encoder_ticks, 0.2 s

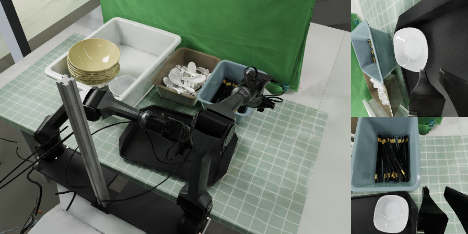R joints -6 96 -76 7 43 -9, 436 -317 169, 53 2 -85, 4 -100 0, 37. L joints -74 132 -112 42 63 8, 262 -172 77, 62 -9 -78, -77 11 -63, 31. Camera -449 -484 1009, 60 34 -73, 49 -87 0
1980,3145,1178,2126,2534,1946,37,1201,3551,775,2526,2769,2140,31

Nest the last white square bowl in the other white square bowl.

1970,3124,1190,2127,2530,1948,39,1194,3568,756,2533,2779,2140,30
